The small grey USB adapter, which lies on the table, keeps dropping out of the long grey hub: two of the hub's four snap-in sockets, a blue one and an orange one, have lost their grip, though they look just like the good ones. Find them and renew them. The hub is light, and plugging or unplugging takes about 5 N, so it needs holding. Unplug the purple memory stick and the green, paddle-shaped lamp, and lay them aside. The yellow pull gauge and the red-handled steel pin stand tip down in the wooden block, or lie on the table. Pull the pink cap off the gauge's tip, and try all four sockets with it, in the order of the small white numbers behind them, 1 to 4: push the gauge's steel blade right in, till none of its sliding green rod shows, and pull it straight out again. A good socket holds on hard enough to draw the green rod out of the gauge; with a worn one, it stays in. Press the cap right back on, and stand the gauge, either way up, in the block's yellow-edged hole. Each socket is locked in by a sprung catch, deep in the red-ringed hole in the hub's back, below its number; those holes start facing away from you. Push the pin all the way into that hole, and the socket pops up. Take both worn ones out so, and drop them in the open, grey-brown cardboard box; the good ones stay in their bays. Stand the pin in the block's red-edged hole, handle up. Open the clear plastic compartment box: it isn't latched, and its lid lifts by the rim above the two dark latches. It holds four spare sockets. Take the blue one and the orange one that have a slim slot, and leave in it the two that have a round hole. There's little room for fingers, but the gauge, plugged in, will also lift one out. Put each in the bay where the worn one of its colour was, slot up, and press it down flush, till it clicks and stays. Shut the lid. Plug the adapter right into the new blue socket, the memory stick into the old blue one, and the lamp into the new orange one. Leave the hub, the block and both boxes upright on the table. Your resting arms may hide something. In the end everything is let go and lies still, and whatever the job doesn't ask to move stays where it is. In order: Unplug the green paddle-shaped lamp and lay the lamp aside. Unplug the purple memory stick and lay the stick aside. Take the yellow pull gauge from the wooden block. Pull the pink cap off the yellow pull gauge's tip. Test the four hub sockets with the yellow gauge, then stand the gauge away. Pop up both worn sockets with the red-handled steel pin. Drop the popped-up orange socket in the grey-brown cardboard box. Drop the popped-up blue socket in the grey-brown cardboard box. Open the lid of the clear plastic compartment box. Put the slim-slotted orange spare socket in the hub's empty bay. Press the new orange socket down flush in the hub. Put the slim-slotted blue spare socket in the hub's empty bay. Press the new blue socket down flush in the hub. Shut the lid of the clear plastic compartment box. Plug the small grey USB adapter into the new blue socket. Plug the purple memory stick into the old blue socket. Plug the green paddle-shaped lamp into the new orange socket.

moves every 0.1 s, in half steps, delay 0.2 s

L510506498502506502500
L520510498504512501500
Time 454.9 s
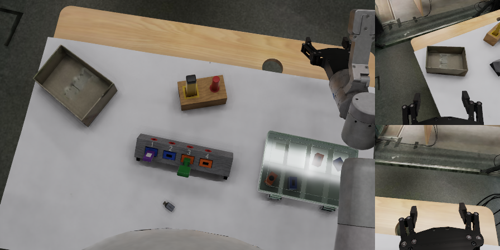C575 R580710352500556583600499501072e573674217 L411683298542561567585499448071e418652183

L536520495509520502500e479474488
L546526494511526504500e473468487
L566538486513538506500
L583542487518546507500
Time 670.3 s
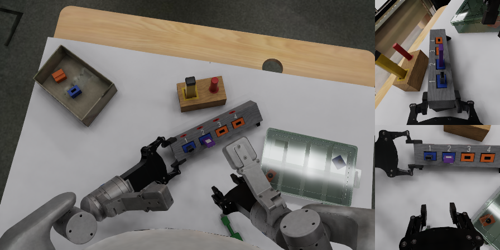C575 R525717273460580544582510556040e623627233 L501726295571537560539550423044e408659208

R532558390530512511500
R530550399528510509500e480560439
R523534418524508508500e479552443
R523530429519508505500
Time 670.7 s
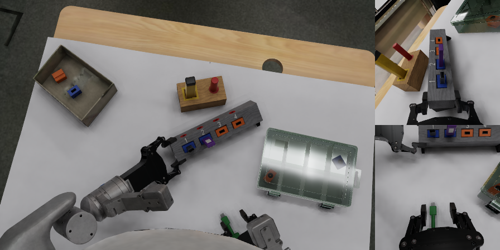C575 R531726256456559567585504552040e623637221 L501726295571537560539550423044e408659208

R514516455515506503500
R509512470509504502500
R504504487
R503502495e502500487
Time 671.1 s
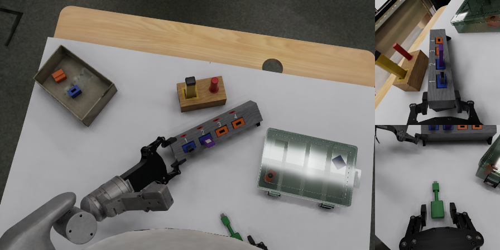C575 R534730245457548577587500549040e619644214 L501726295571537560539550423044e408659208

Re502496491
R504502501
hold
hold
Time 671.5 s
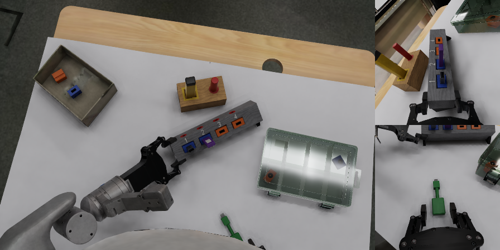C575 R534731244458546578588500548040e618645212 L501726295571537560539550423044e408659208

R498506511500500498494
R493512520500498498494
R490510524500498500495
R490510524
R491508520
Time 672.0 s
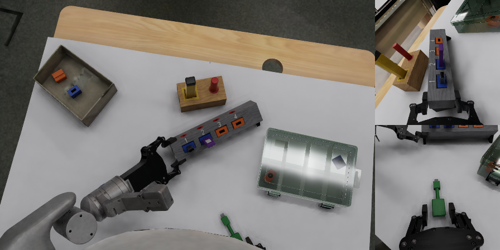C575 R533732245457547577587500549036e618646213 L501726295571537560539550423044e408659208

R491508518
R496506513
R498502509e499502492
R499500506e500500490
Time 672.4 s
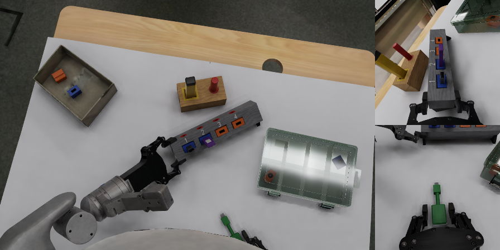C575 R532734248457547577587500549036e617647214 L501726295571537560539550423044e408659208

hold
R504502499500500500465
R502500500500500500465
R502500502500500500477
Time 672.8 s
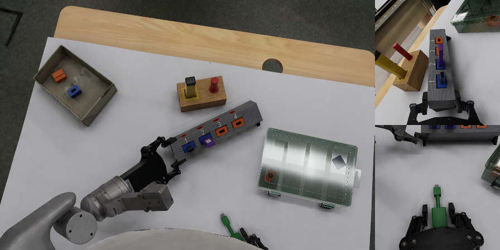C575 R531734249457547577587500549030e617648213 L501726295571537560539550423044e408659208

R502500502500500498478
R504500501500500498478
R504500501
R504500501
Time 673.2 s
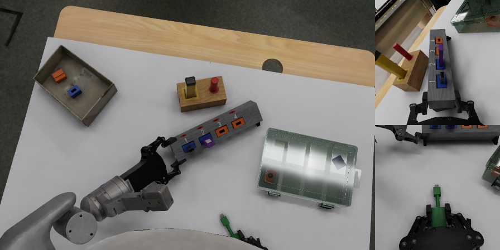C575 R531734249457547577587500549023e617648213 L501726295571537560539550423044e408659208

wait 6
R500488502
R500476502
R499470504
R499472508496500499490
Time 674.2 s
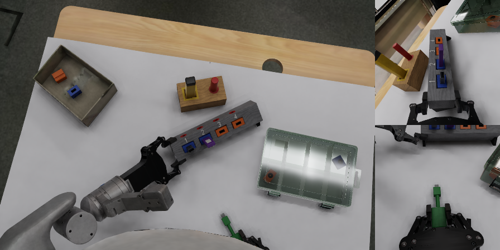C575 R532733249457548577587499549023e618646213 L501726295571537560539550423044e408659208

R498478523489500494490
R496480533484500491490
R494472554477502488490
R492466569471502485490
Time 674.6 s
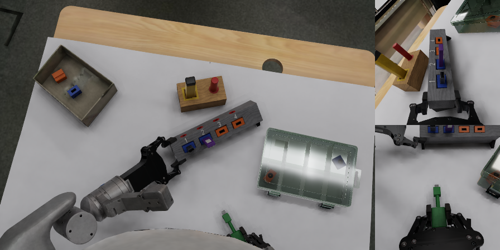C575 R532729252459554573587499549023e621642215 L501726295571537560539550423044e408659208

R491452593464502480490
R490448608459500477490
R486442608464500482490e486496566
R486448600470500483490e472508570
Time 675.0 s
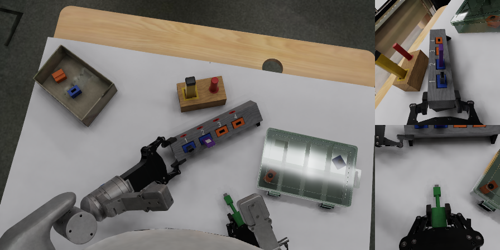C575 R532725263471579555588500547023e623636221 L501726295571537560539550423044e408659208

R489468561484500491490
R489480537498498498490
R496490523489500494490
R495484540484500491490
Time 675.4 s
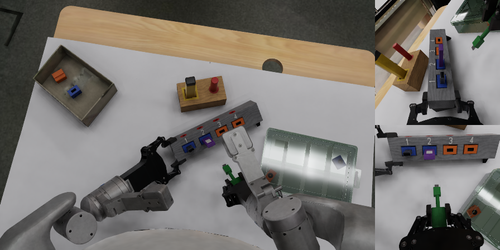C575 R531718277479590538588500547023e619636233 L501726295571537560539550423044e408659208

R489474563482500489490
R490476567479502488490
R487476561484502491490
R489482549488500492490
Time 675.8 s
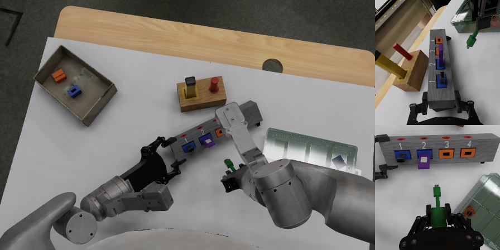C575 R531716283487596524589501546023e615636242 L501726295571537560539550423044e408659208

R492484544486500492490
R490484547484500491490e461460566
R492484546488500492490e463450566
R496484543490500492490
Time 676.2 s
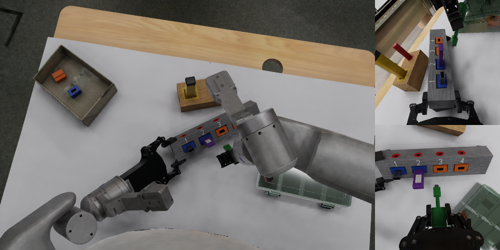C575 R530713291493599511589501545023e608634253 L501726295571537560539550423044e408659208

R497490529493500495490
R495494519
R497500505e491470520
Re495470517
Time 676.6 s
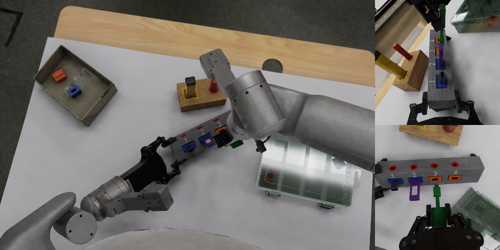C575 R529711298497600504589501545023e602627262 L501726295571537560539550423044e408659208

R501496506
R496498503
R496500499
hold
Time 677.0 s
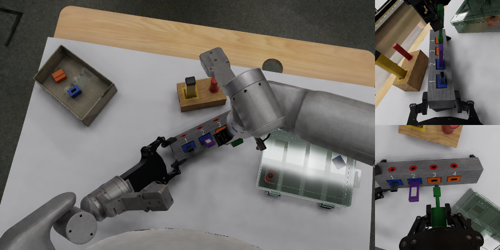C575 R529711298497600504589500545023e602623264 L501726295571537560539550423044e408659208

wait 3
R496504501
R494506503
R495508505
R494510503e492486512
R496508503e494482511
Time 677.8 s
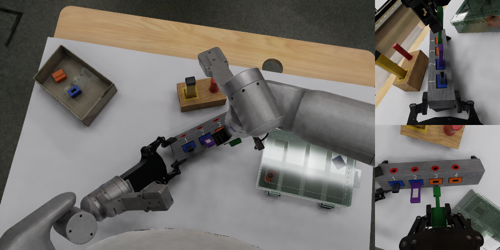C575 R528711298497600504589501545023e601623264 L501726295571537560539550423044e408659208

R502502510
R499502508
R499504504
R498506502
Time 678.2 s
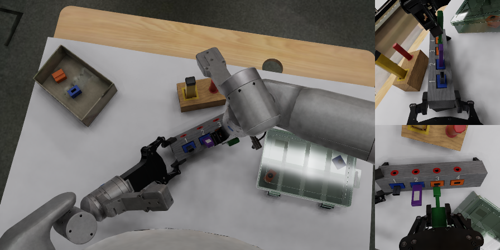C575 R528713299497600504589501545023e600622266 L501726295571537560539550423044e408659208

R500506502
R500506500
R500506502
R500504500
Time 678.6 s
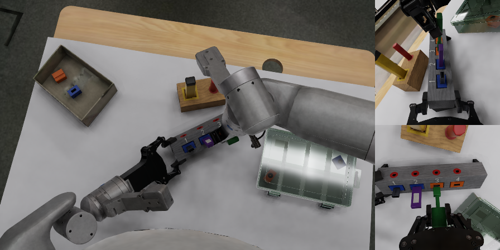C575 R527713300497600504589501545023e599622266 L501726295571537560539550423044e408659208

Re499492504
hold
hold
hold
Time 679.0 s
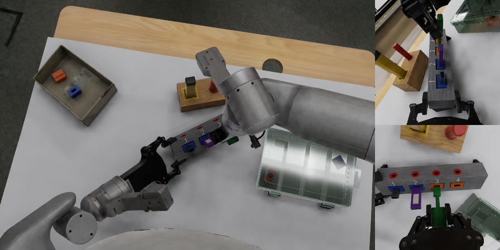C575 R527714300497600504589501545023e599622266 L501726295571537560539550423044e408659208

hold
R498502502
R498504502
R498506502
R498506502
R498506502
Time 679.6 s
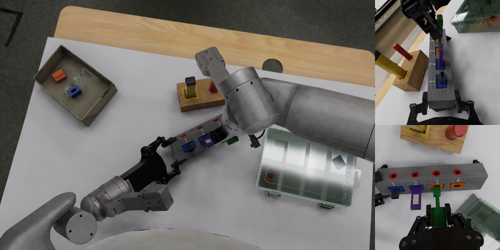C575 R527714300497600504589501545023e599621267 L501726295571537560539550423044e408659208

R498506502
R498506502
R498506502
R498506502
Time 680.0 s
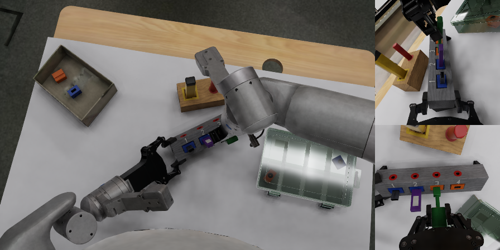C575 R527715300497600504589501545023e598622267 L501726295571537560539550423044e408659208

R498506502
R498506502
R498506502
R498506502
R498506502
R498506502
R498506502
R498506502
R498506502
R498506502
R498506502
R498506502
R498506502502500502514 L500500500500500500517
R498506502502500502512 L500500500500500500517
